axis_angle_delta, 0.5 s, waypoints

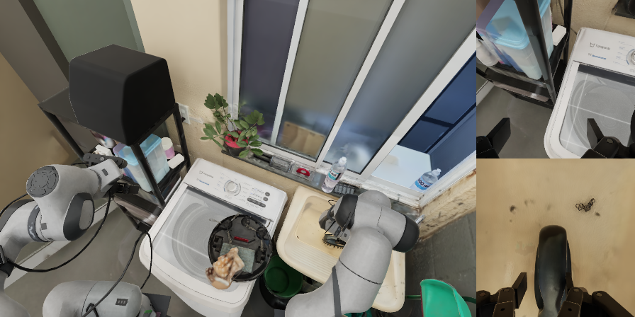R 467 -607 58, -1 -8 -100, -98 20 -1, 48. L 350 377 587, 50 0 -87, -4 -100 -2, 88. Camera -51 -57 1315, 63 4 -78, 10 -99 3

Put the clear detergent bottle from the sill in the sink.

right position: 0.3 3.5 21.6; rotation: -0.17 0.02 0.99 12.0; gripper: 4.8
